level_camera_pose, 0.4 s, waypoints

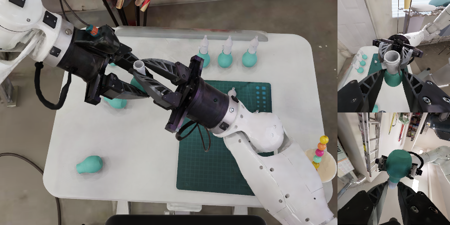R -65 553 399, -81 -55 22, -34 13 -93, 17. L -64 609 398, 75 65 -7, -11 1 -99, 37. Camera 855, -2 87 49, 100 2 0
R484638350419445522466513407017 L484652349575565493489501401037

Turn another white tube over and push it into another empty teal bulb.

R484639350420445523466512407038 L484652349575565493489502401000
